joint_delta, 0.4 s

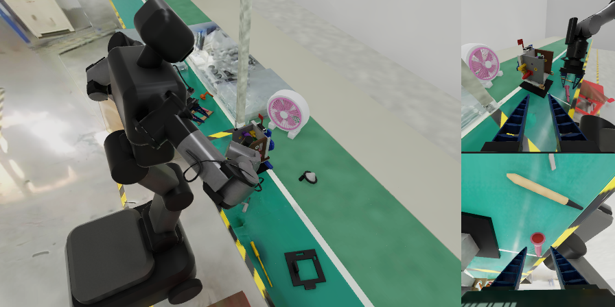R joints -34 -65 64 -114 -72 55 30, 198 -139 38, -15 37 -92, -93 -37 0, 49. L joints 38 33 -1 -132 -76 -45 -5, 229 112 199, 56 -78 -27, -81 -59 2, 38. Camera -130 -892 1081, 31 62 -73, 90 -43 1

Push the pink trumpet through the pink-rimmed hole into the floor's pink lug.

R509538516534529488502458 L500500500500500500500501
